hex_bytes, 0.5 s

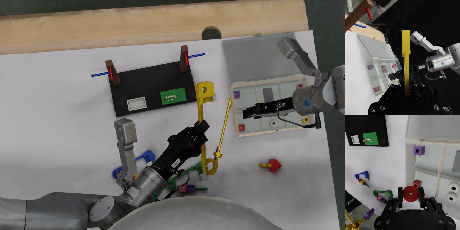R 185 1091 210, -58 81 -2, 81 58 10, 27. L 58 986 164, 65 16 74, 52 -80 -29, 8. Camera 1190, 0 98 19, 100 0 0

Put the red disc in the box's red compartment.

7FA8938CB8028077FBFFF800800800800800800FFF
